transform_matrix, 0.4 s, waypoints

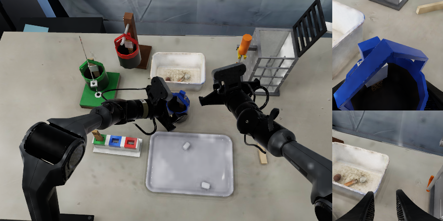R 434 -110 168, 83 24 -50, 33 -94 10, 23. L 404 13 58, 40 -72 -57, -87 -48 0, 74. Camera -3 4 850, 44 5 -90, 5 -100 -3
right matrix: 0.450 0.326 0.831 0.434 0.245 -0.940 0.236 -0.110 0.859 0.098 -0.503 0.168; gripper: 0.023
left matrix: 0.278 -0.875 0.397 0.404 -0.496 -0.485 -0.720 0.013 0.823 0.003 -0.569 0.058; gripper: 0.074

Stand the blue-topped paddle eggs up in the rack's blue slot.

right matrix: 0.479 0.687 0.547 0.410 0.523 -0.724 0.451 -0.074 0.706 0.070 -0.705 0.139; gripper: 0.022
left matrix: 0.280 -0.875 0.396 0.405 -0.498 -0.485 -0.719 0.013 0.821 0.004 -0.571 0.058; gripper: 0.050
